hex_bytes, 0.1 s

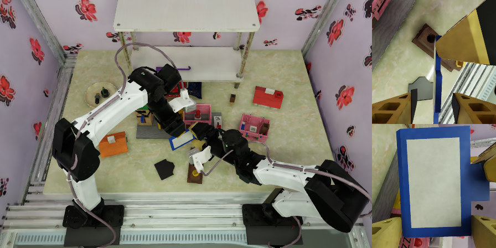R 29 805 408, -76 31 58, -16 -94 29, 61. L -28 764 407, 39 91 -16, 50 -35 -79, 34. Camera 952, 0 87 49, 100 0 0

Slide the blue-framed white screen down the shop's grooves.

7FC809805800800800CA18027FF8237F58077FBA35
